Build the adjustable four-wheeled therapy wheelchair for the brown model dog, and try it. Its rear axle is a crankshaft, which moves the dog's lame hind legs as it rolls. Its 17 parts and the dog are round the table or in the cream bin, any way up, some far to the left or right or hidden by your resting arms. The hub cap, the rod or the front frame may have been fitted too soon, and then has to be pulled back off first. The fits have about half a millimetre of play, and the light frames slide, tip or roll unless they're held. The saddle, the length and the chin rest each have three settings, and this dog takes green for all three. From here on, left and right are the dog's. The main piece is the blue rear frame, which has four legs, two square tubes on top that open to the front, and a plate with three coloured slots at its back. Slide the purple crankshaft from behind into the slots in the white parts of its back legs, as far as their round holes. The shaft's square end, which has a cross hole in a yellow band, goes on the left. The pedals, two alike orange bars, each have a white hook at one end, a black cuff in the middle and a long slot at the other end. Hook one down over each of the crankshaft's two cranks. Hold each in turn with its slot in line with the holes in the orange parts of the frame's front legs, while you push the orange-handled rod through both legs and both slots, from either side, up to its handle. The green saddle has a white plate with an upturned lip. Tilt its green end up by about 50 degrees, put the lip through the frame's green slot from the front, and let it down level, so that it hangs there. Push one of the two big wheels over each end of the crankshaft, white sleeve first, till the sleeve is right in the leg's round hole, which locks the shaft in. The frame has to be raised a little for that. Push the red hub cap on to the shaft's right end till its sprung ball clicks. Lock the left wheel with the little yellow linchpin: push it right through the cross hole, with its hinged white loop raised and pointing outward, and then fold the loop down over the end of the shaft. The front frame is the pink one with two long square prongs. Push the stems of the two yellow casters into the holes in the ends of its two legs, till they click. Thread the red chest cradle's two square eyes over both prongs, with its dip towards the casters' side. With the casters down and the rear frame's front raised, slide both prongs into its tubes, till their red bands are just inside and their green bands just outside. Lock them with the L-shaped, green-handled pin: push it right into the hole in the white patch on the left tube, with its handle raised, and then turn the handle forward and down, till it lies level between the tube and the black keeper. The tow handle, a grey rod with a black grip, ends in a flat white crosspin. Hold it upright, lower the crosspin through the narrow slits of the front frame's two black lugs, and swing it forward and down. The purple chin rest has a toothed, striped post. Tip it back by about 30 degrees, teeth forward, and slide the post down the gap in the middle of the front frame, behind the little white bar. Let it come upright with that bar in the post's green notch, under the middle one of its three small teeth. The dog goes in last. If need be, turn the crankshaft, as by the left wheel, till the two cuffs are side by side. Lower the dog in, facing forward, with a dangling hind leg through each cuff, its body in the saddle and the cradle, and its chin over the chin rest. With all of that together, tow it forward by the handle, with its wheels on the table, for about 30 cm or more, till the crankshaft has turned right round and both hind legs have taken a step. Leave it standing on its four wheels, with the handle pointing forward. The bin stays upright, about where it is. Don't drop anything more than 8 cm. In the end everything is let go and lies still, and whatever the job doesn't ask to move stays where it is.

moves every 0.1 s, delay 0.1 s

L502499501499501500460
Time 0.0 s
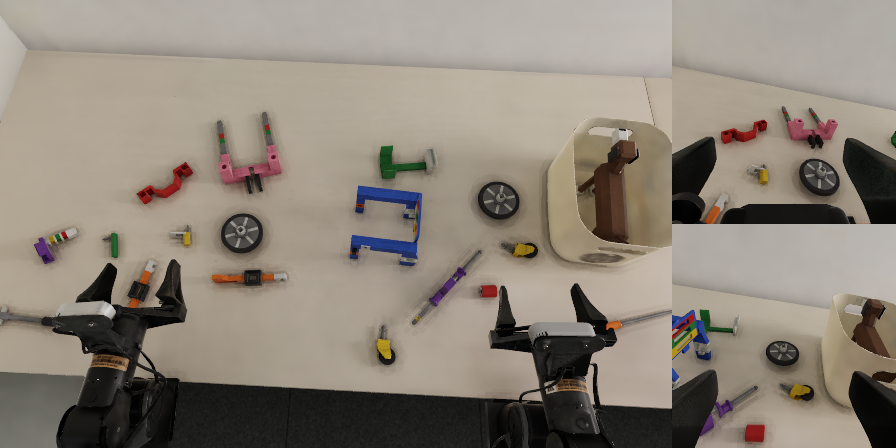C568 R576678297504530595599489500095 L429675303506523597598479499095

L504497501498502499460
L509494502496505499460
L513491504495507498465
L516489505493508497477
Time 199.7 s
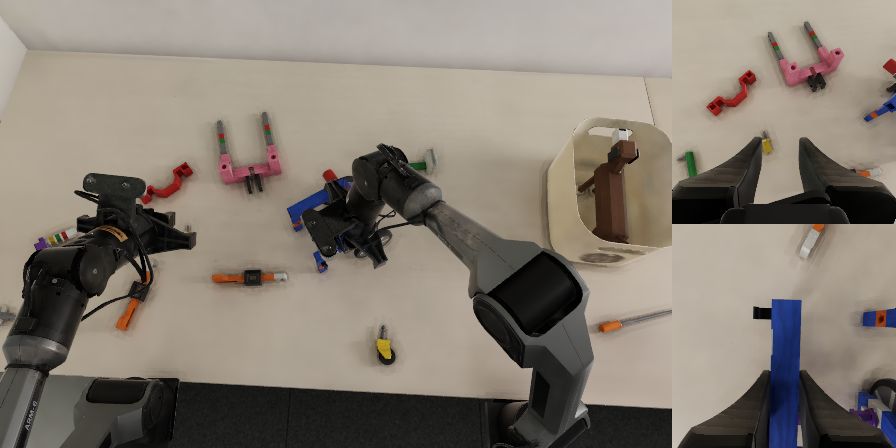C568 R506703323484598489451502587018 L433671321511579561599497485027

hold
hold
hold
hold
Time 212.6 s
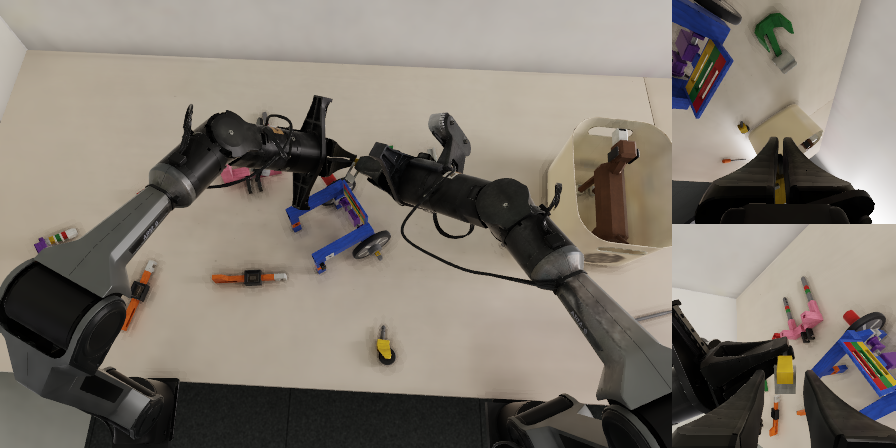C568 R508661337432552551555583488027 L506662342573563525520445581003

R496503505
R498500503
R500499502
R500499502
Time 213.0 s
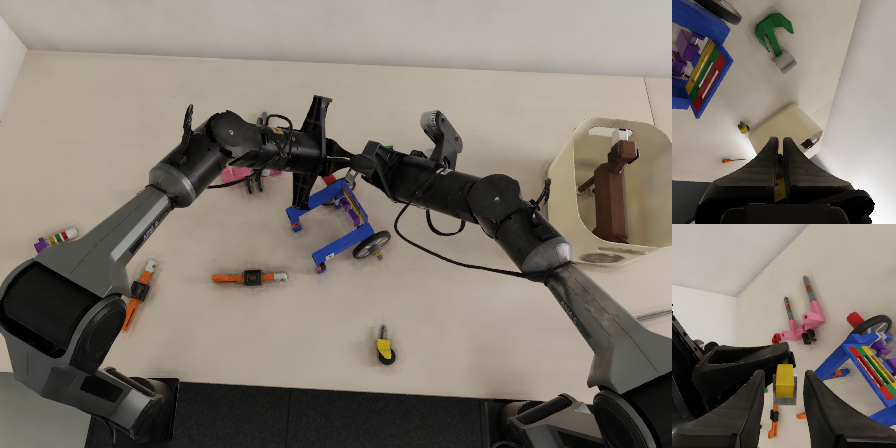C568 R506662338431552551555583489027 L506662342573563525520445581003

hold
R501500501500501500473
R501500501500501500473
R501500500500500500488
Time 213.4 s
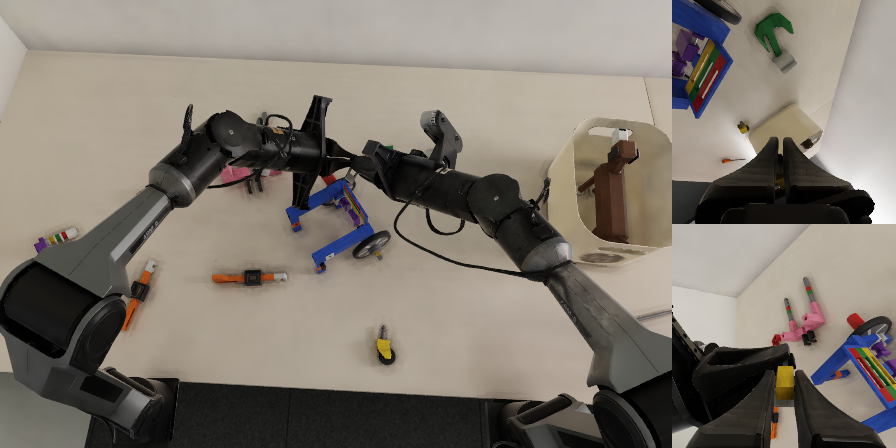C568 R506662338431552551555583489011 L506661342573563525519445581003

R500499500500500500490
R500499500500500500490
R500499500500500500490
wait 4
L500501500499500500514
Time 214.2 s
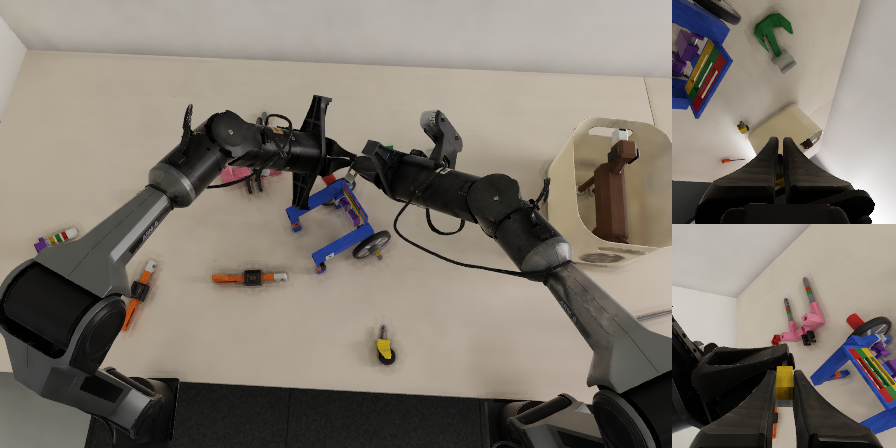C568 R506662338432552551555583490011 L506661342573563525519445581003

L500501500499500500509
L500500500500500500505
hold
hold
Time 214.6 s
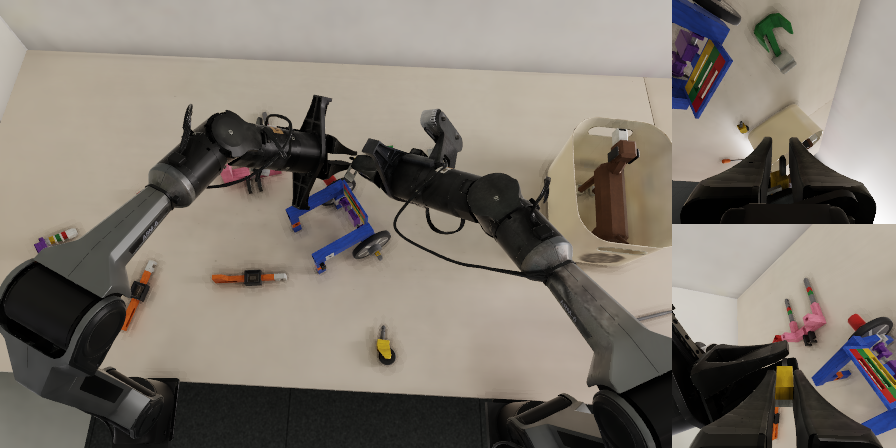C568 R506662338431552551555583489011 L506661342573563525519445581012

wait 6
L498498499
L496496498
L490492496
L485488493
L475494492496498503500
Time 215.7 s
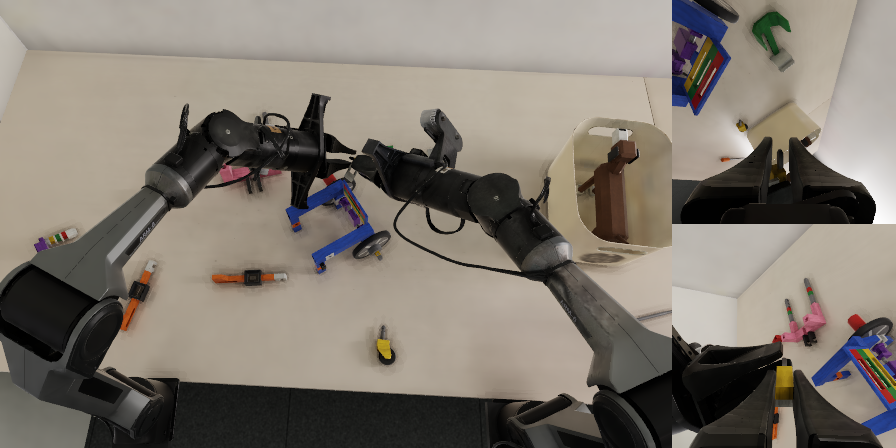C568 R506662338431552551555583490011 L505658342574562526518444581012

L468504490492496505500
L458524488483491510500
L451540487477487514500
L445551484474484518500
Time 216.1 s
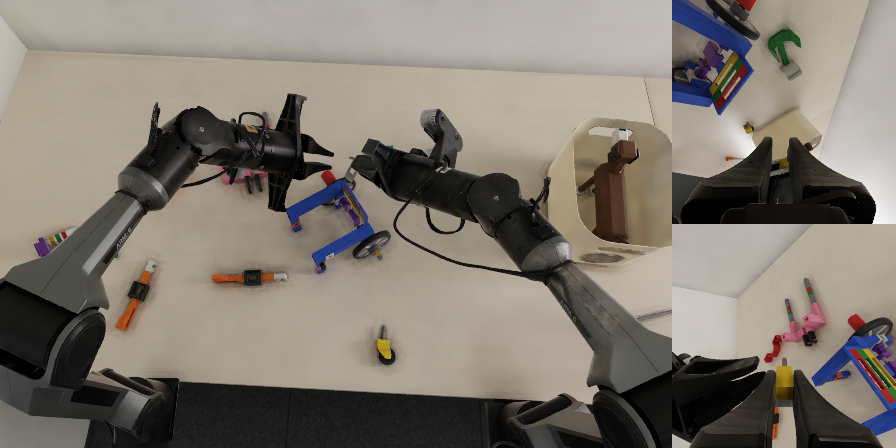C568 R506662338431552551555583490011 L494661339567570522516457589012

L441554481473482520500
L447552475482489522500
L455550470490497524500
L483534474505513518500
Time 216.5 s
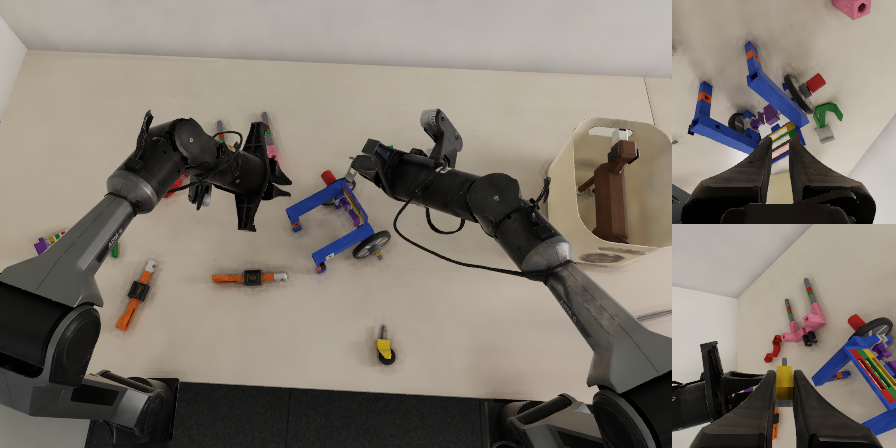C568 R506662338431552551555583490011 L478677334546588513510480598012

L508518480516525512500
L527504487525533506500
L534497489528536503500
L535494488529536502500
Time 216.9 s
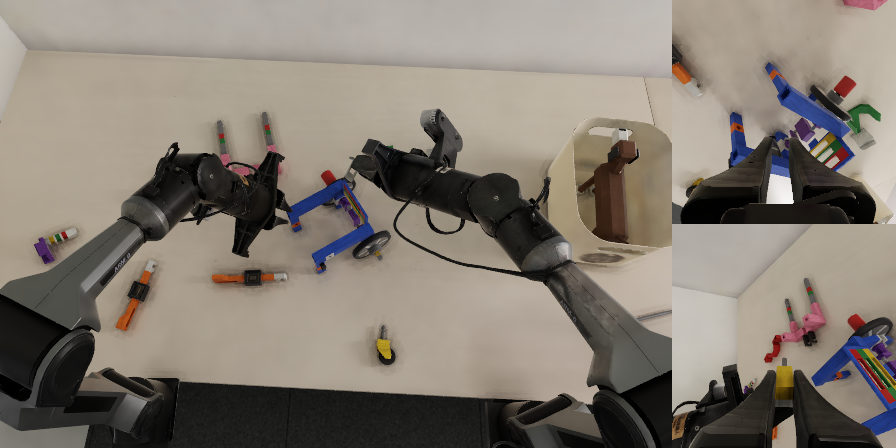C568 R506662338431552551555583490011 L483681326543588518541463584012

L536492487529535501500
L536490484530534501500
L536489483531533501500
L534487481532533501500
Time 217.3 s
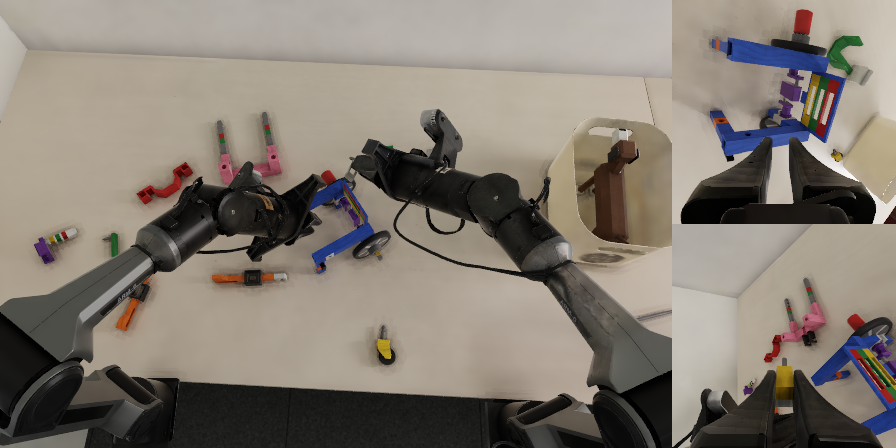C568 R506662338431552551555583490011 L494679320552581527567442546012

L532486480532532502500
L530485478533531502500
L528485476534530502500
L526484475536529502500
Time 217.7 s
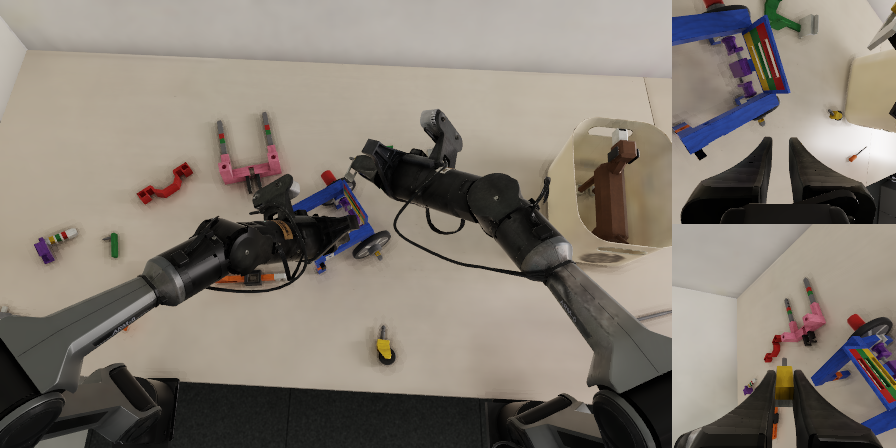C568 R506662338431552551555583490011 L504675312563571532575434497012

L524482474536528502500
L521481473537526503500
L518480472538525503500
L515480471539524503500
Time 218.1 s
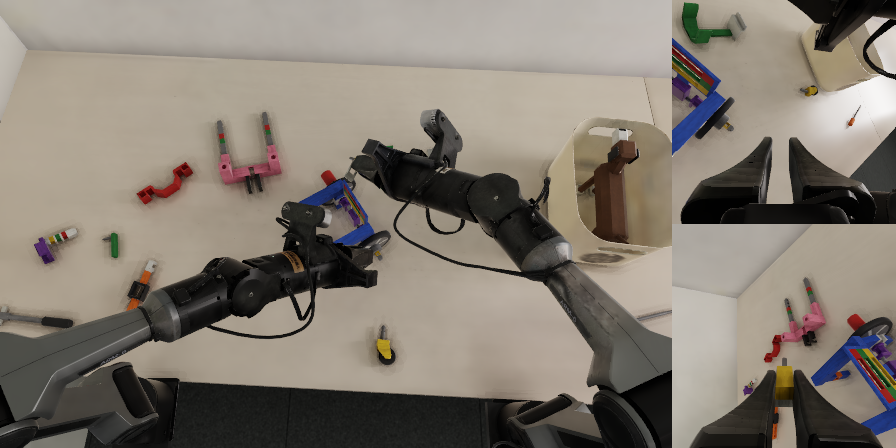C568 R506662338431552551555583490011 L511670303573558536568446450012

L513480471540523503500
L510480471542522503500
L508480470542521503500
R496499496501496498490 L505482471543519504500
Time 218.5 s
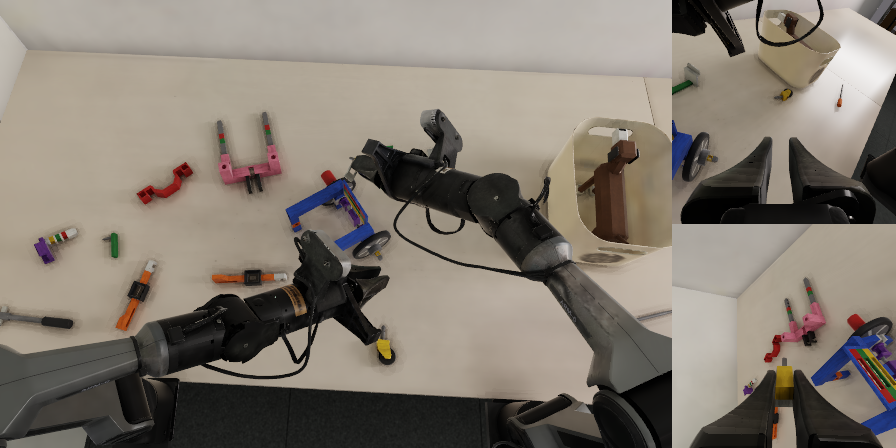C568 R506662338431552551555583490011 L515664293582544538550478417012

R491498492501491496490 L502484472543516504500
R486497482502482490490 L501503482541512510500
R481495474503474486490 L501521491539507514500
R486503470501470480490 L500545507527500519500
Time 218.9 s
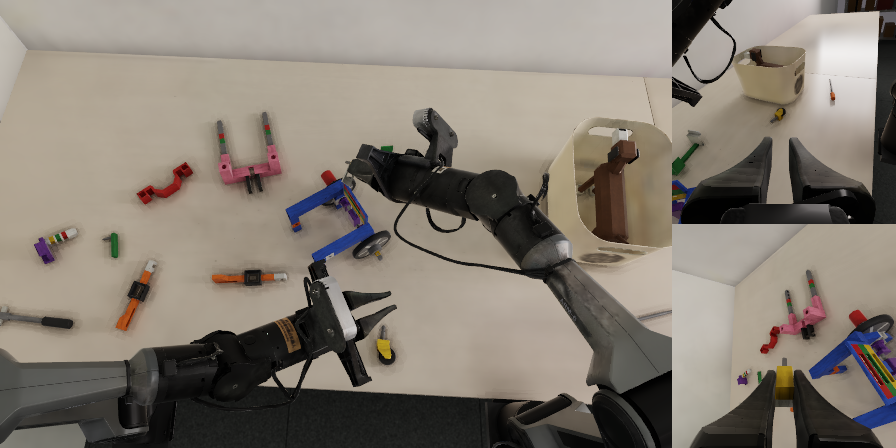C568 R504661334429556542563578501011 L516663286586532540534522409012

R494512469500470475490 L498563517516494522500
R505529474497473471490 L494571525505490521500
R512542478496476468490 L489573528499488520500
R521550484494479467490 L484572528496487518500
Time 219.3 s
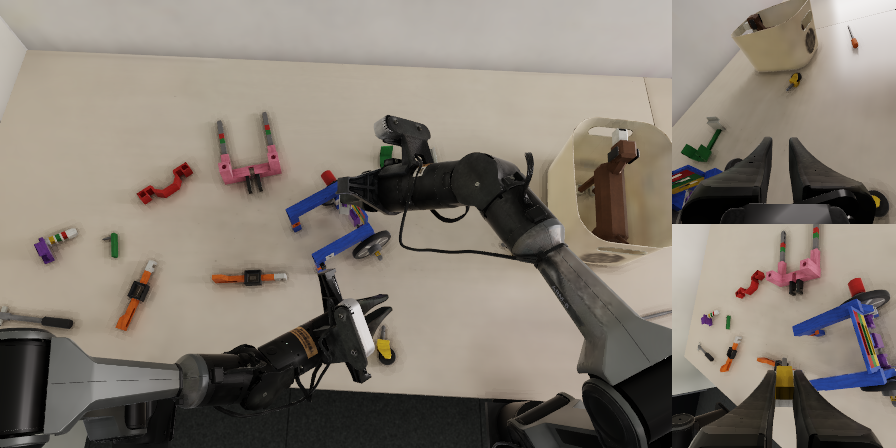C568 R505668324439577518579557523011 L515683292573546550533540414012

R526552487494481466490 L480571529496486517500
R531551491494482466490 L478562526496486515500
R533551493494483466490 L478553522497487513500
R530545496494486471490 L483538517498490509500
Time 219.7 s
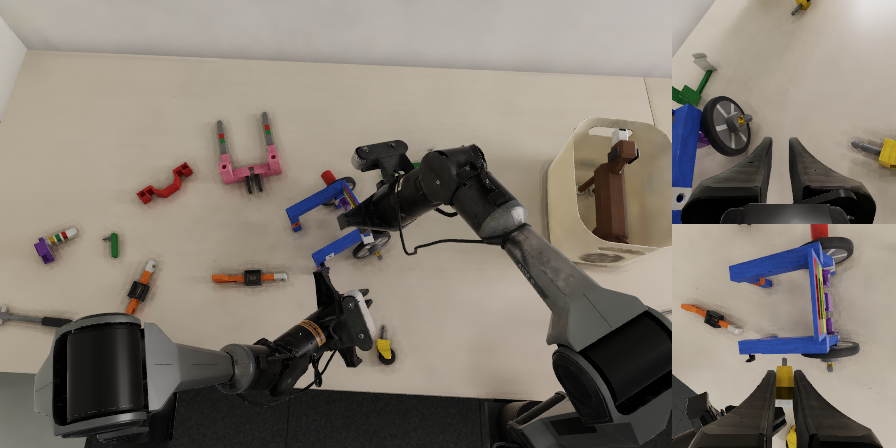C568 R515686319469595501588528539011 L508705299555562556536543417012

R527539498495488475490 L488526513499492506500
R516530499496493484490 L493513509500495502500
R507523500498496491490 L497505506500497500500
R502516501499499496490 L499501505
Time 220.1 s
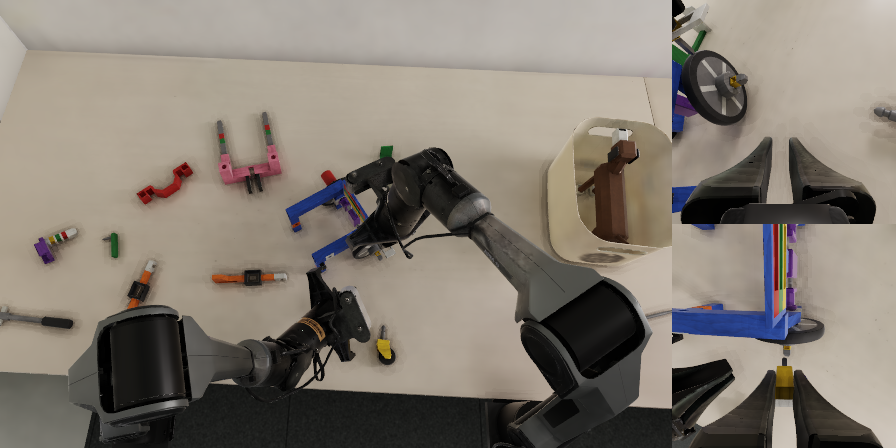C568 R523696318490599494587512548011 L505711301549565558539544419012

R500513500 L499501504
R500509500 L500501503
R500506502 L500501503
R500504502 L500501502
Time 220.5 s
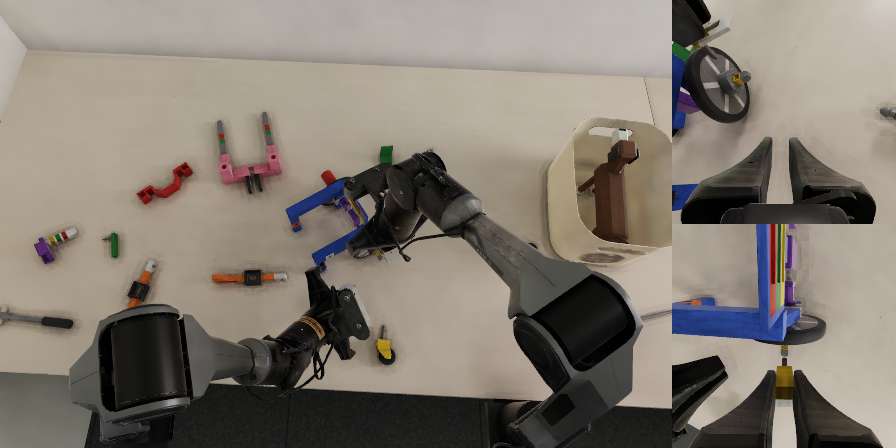C568 R523699317491599492587512548011 L505711302548565559540543419012

R500503502
R500503502
R500503502
R500503502
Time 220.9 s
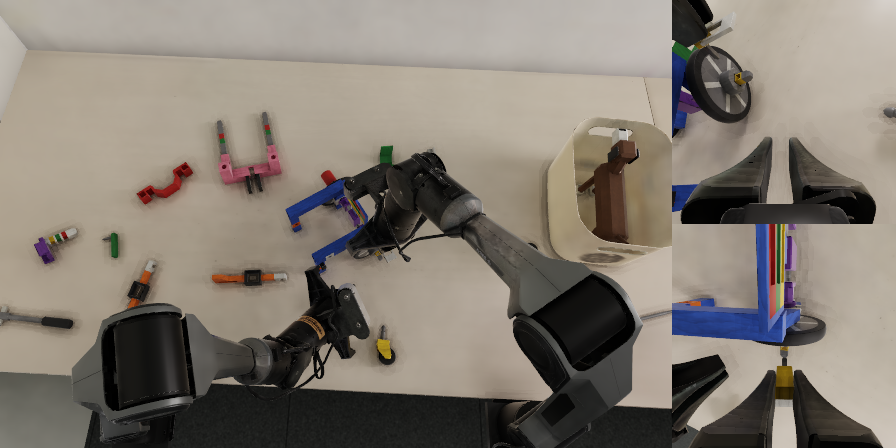C568 R523699317491599492587511548011 L505711302548565559540544419012

R500502501
hold
hold
hold
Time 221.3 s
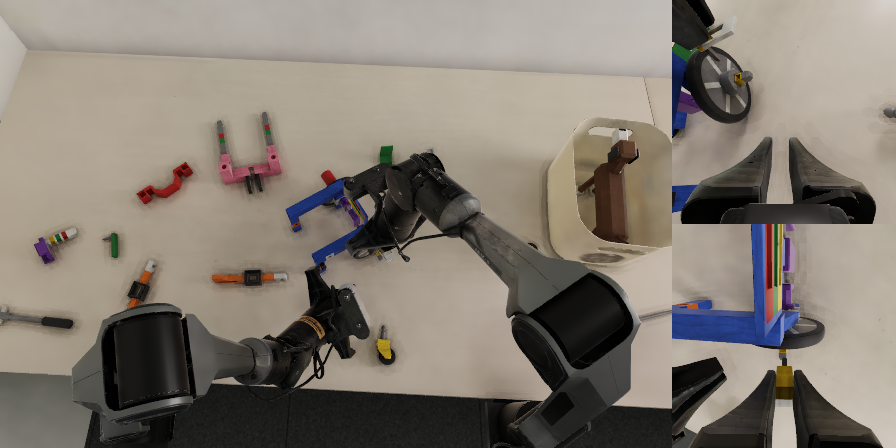C568 R523699318492599493587511548011 L505711302548565559540544419012

R498502499501500497490
R497503498502500495490
R495504498504501493490
R495504498505501492490
R496503500504501494490
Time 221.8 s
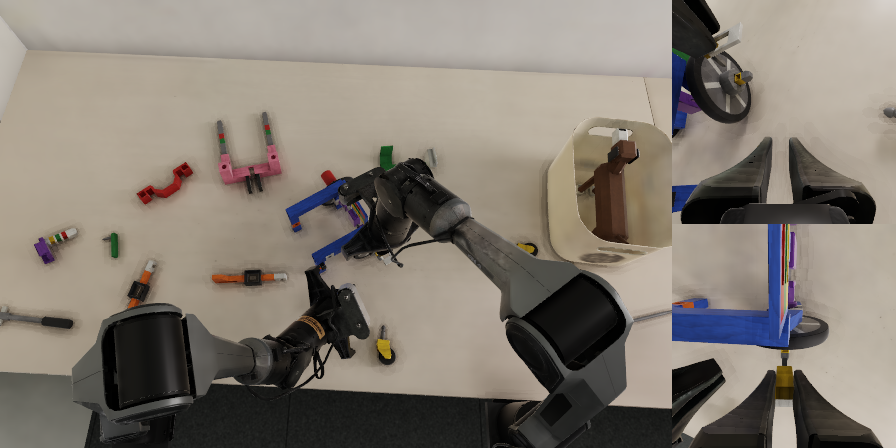C568 R522701316499600496588503548011 L505711302548565559540544419012

R497502500504501495490
R497502500503501495490
R498500501503501497490
hold
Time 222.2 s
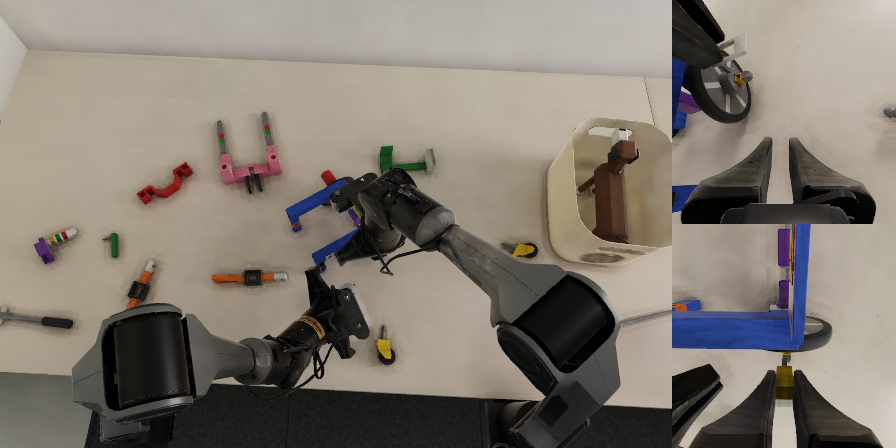C568 R521702316505600499588496548011 L505711302548565559540544419012

R499498502
R500498502
R500498502
R499498502
R499498501
R499498501
R500498501
R500498501
R499498501
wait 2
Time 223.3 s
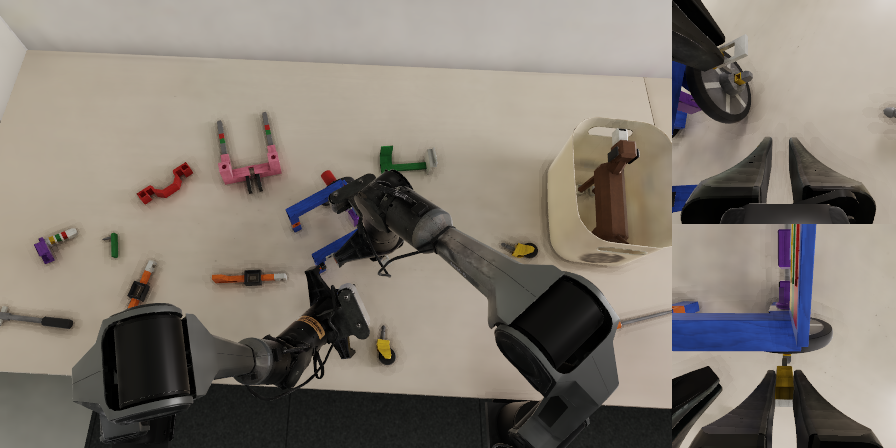C568 R521702316505600499588496547011 L505711302548565559540544419012

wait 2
R501502500
R501505501499499501490
R501506501
R501508500
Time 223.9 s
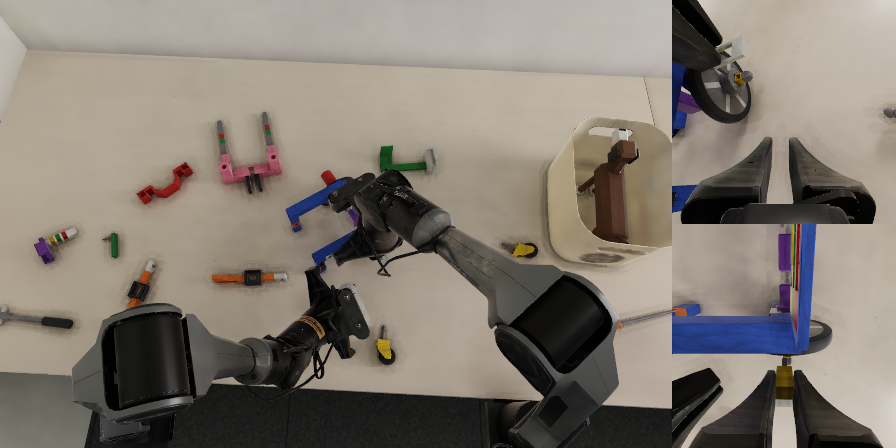C568 R521702317504600500588496548011 L505711302548565559540544419012

R501507499
R502507498
R503507497
R503507497
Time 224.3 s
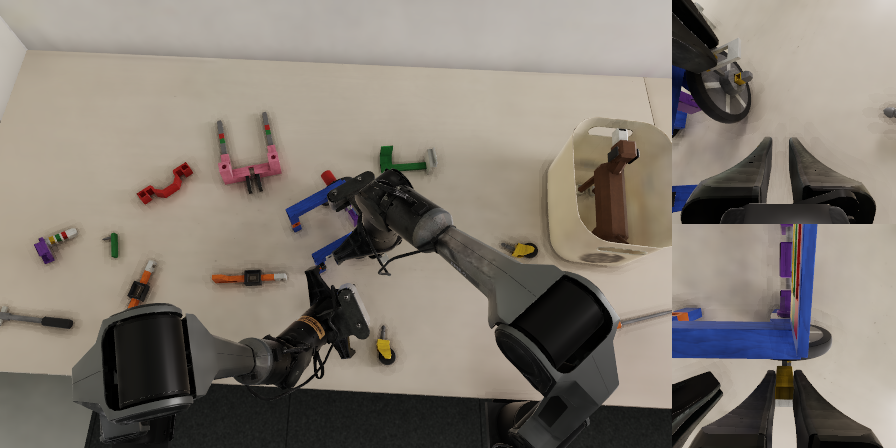C568 R520702317504600501588496548011 L505711302548565559540544419012

R503507497
R503507497
R502506497
R501504498
R501504498
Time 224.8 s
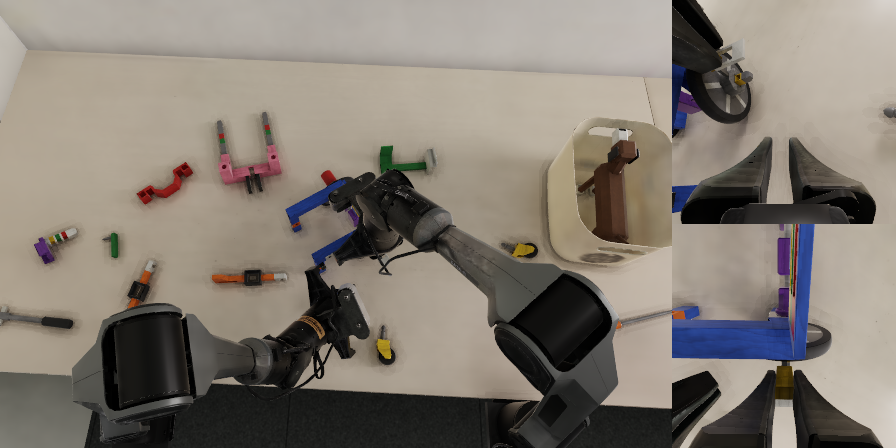C568 R521703317504600500588497548011 L505711302548565559540544419012

R501503499
R501503499
R501505498
R501506496499500498490
R501506497
R501506497
R501505497
R501505497
R501506497
R501506497
R501505497
R501506497
R501506496
R501507495
R502507495
R502507496
R502507496
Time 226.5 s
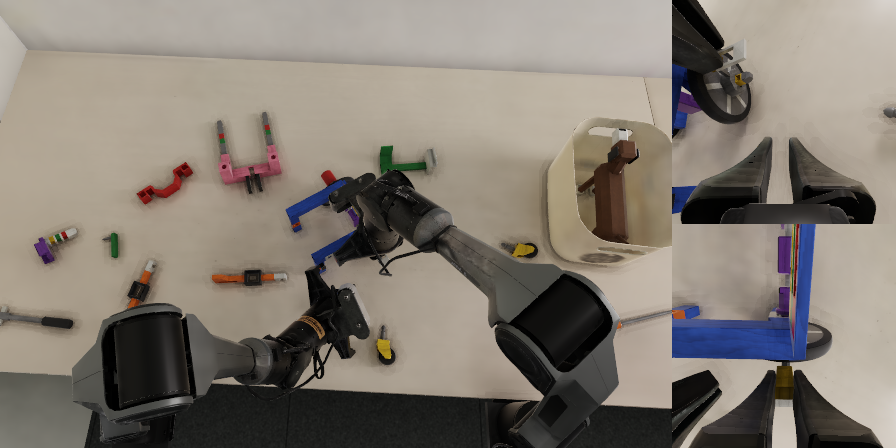C568 R521703317503600500588497548011 L505711302548565559540544419012

R502507496
R501507496
R501507496
R502507496
R502507496
R502507496
R501508495498500498490
R501508495498500498490
R502507495498500498490
R502507495498500498490
R502508495498500498490
R502508495498500498490
R502507495498500498490
R502507495498500498490
R501507495498500498490
R501508495498500498490
R502509495498500498490
R502510495498500498490
R502511495498500498490
R502512495498500498490
R500500500500500500490
hold
R500500499
hold
R500499499
R500498499
R500497499
R500496499
R500496499
R500496498
R500495498499500499490
R500494497
R500493497
R500494497
R500494497
R499494498
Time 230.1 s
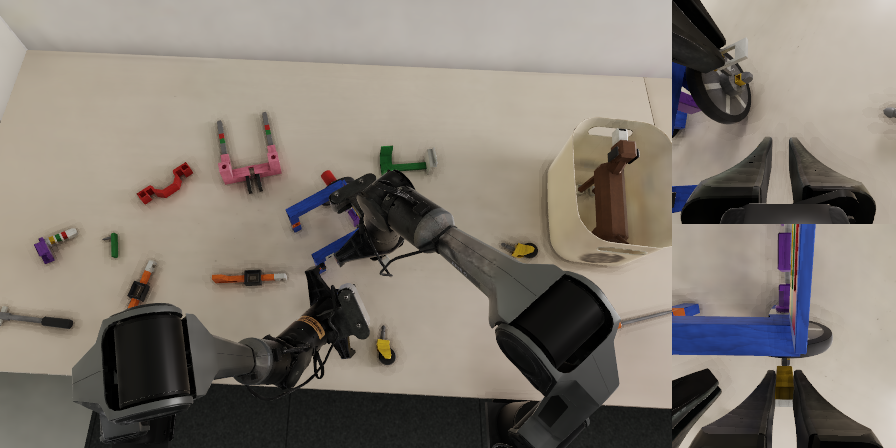C568 R521703316504600500588497548011 L505711302548565559540544419012

R499494498
R499494498
R499494499
R498495500
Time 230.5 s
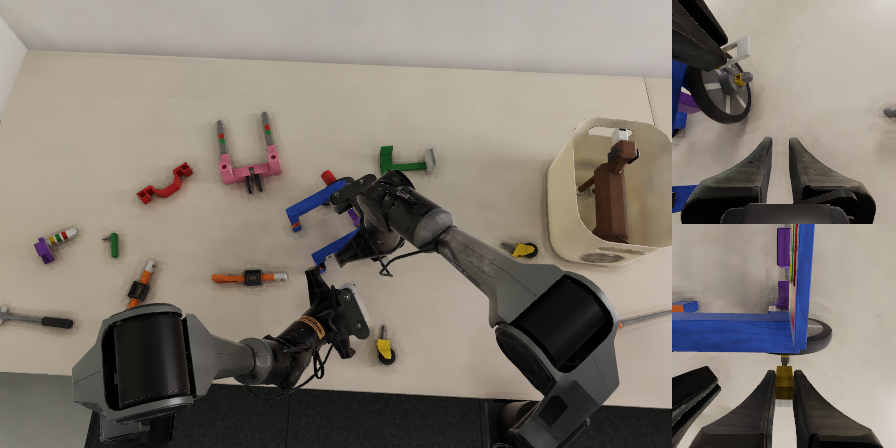C568 R521703316505600499588497548011 L505711302548565559540544419012

R498496500
R498497500
hold
hold
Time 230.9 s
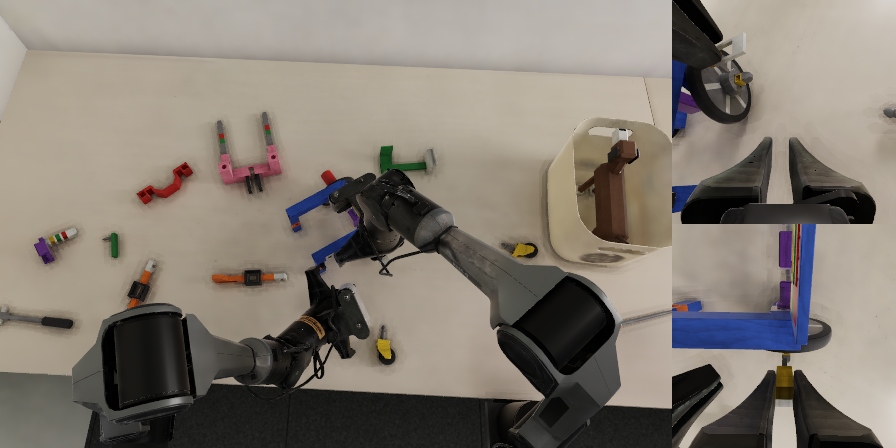C568 R521702316504600499587497548011 L505711302548565559540544419012

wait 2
R501501501500500499490
R501503501500500498490
R501503501
R501503500
R502504501
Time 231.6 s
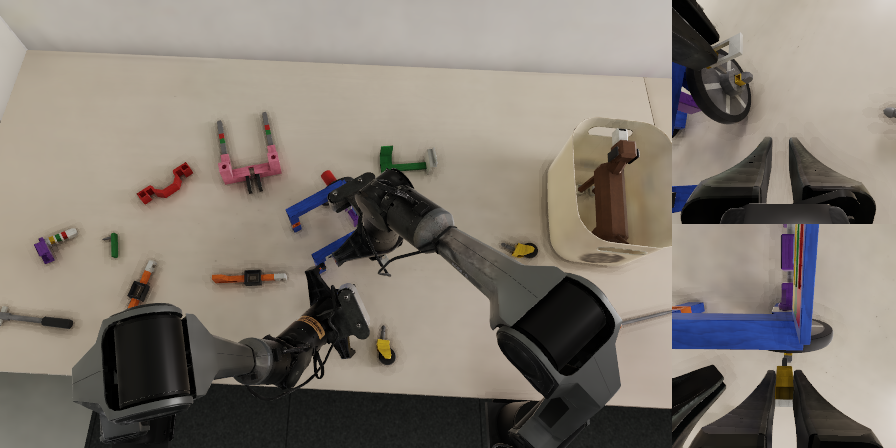C568 R520701316504600499588497548011 L505711302548565559540544419012

R502504501
R503504501
R503504501
R502504501
R502503500
R501502500
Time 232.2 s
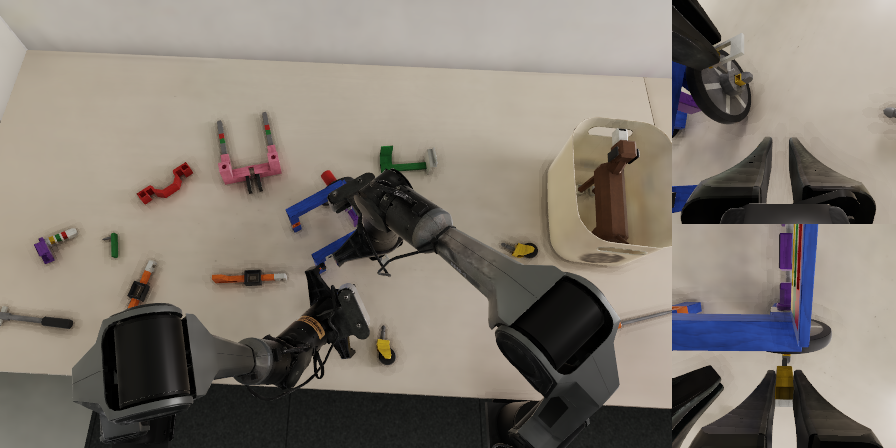C568 R521702316505600499588496548011 L505711302548565559540544419012

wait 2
R500501500
R500502500
R500503500
R500504500
R500504500
R501505500
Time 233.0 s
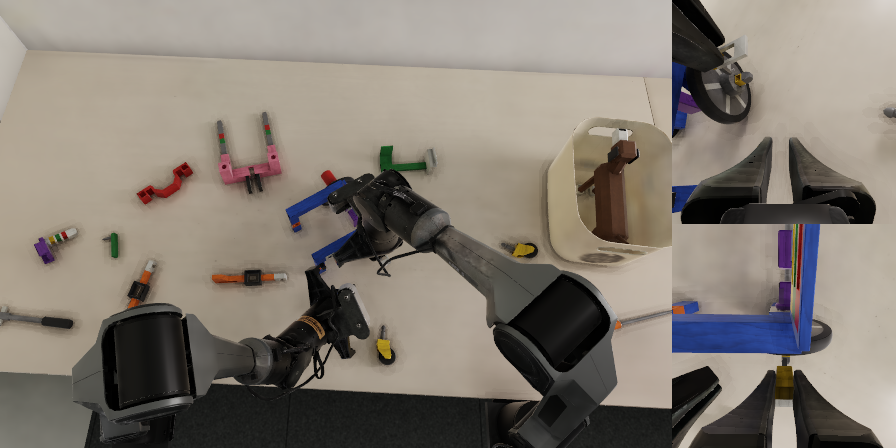C568 R521703316506600499588495548011 L505711302548565559540544419012

R501505500
R501506500
R500506500
R500506500
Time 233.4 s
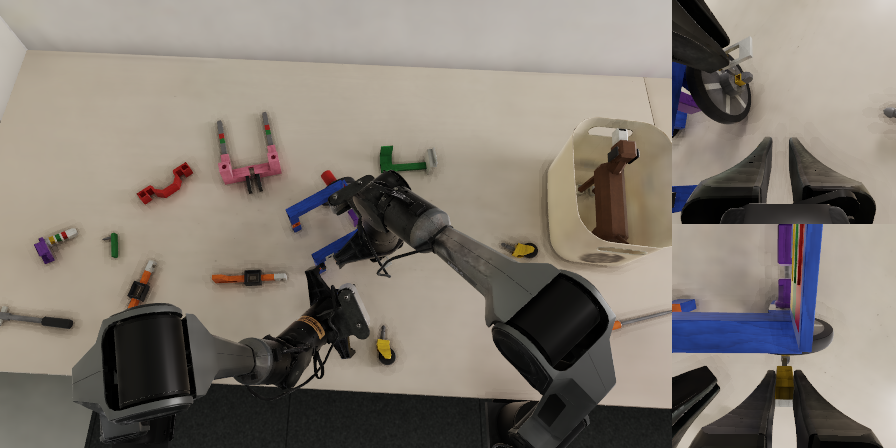C568 R521704316507600498587495548011 L505711302548565559540544419012

R499506501
R499506501
R500506501502499501490
R500506501
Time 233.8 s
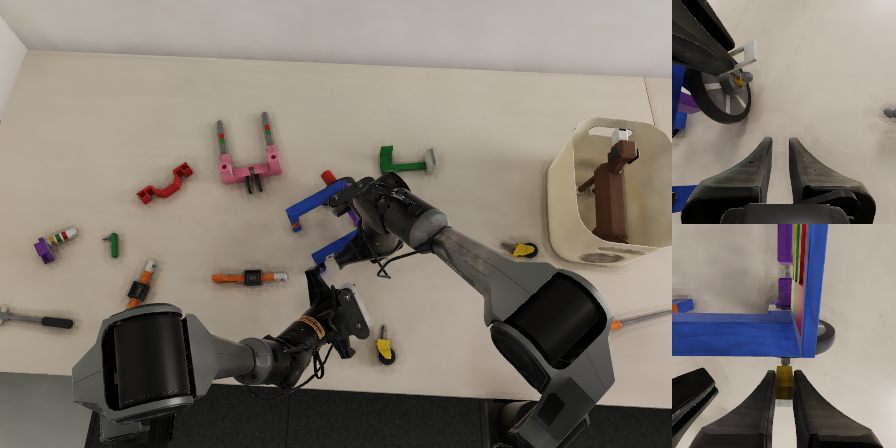C568 R522705316507600498587495548011 L505711302548565559540544419012

R500505501
R500500500500500500490
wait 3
R499500501
R499499502501500501490
R499498502
R498497501501500502490
R499497501
R499497501
R498497500
R498497501
R498497500
R498497500
R499498500
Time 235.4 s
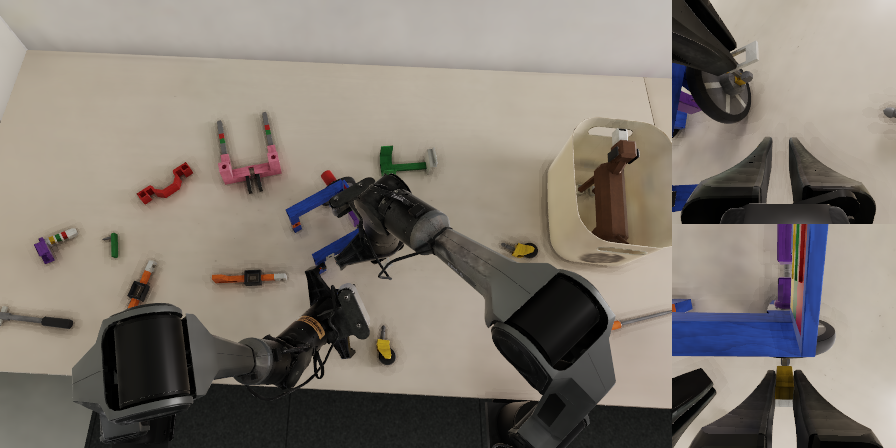C568 R522705316506600499587495549011 L505711302548565559540544419012

hold
hold
hold
hold
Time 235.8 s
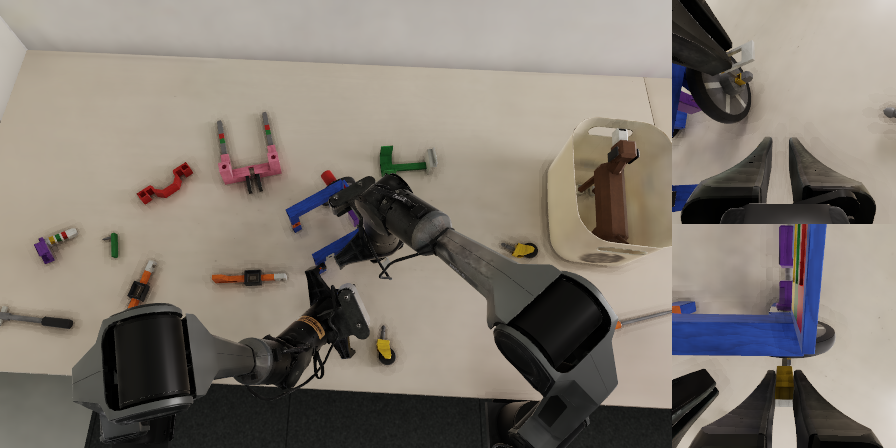C568 R522704316505600500587495549011 L505711302548565559540544419012

hold
hold
hold
R500500501
R501499501
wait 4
R500501501
R500502501
R499503501
R499503501499500500490
R499505501
R499506501
R499506501
R499506501
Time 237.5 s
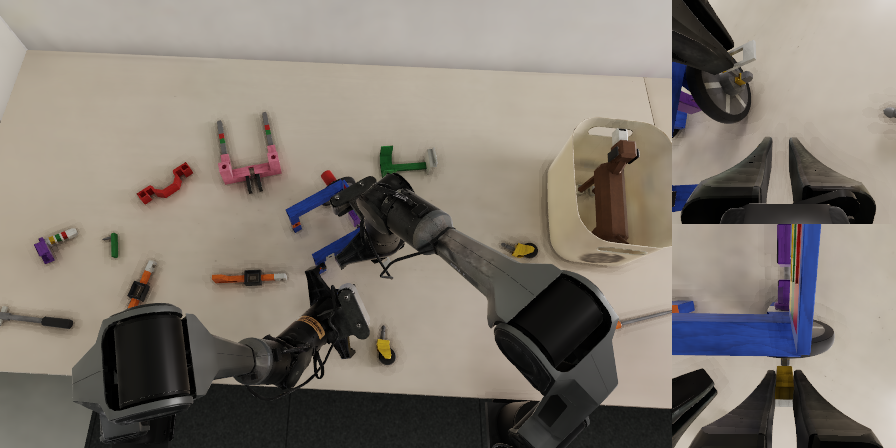C568 R522705316505600499587496549011 L505711302548565559540544419012

R499505501
R499505501
R499505501
R499505501
R499503501
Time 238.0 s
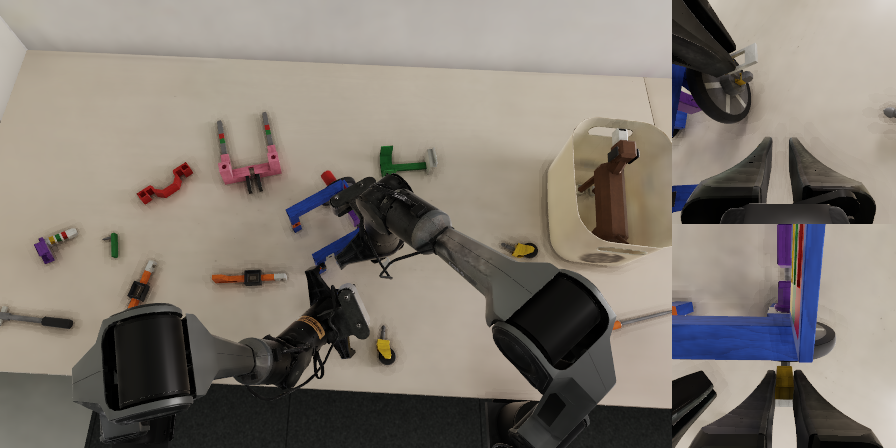C568 R522706316505600499587496549011 L505711302548565559540544419012

hold
hold
R500501501499500502490
R500502502499500503490
